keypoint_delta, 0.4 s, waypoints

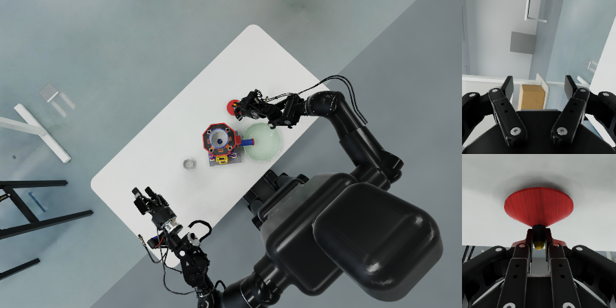R 12 1125 355, -60 70 38, -54 0 -84, 16. L -334 861 -42, -68 18 71, 25 97 -1, 70. Camera 1173, -1 99 10, 100 1 0

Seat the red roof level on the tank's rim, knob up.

R494348497460502429486495454 L500500500501504500499496500
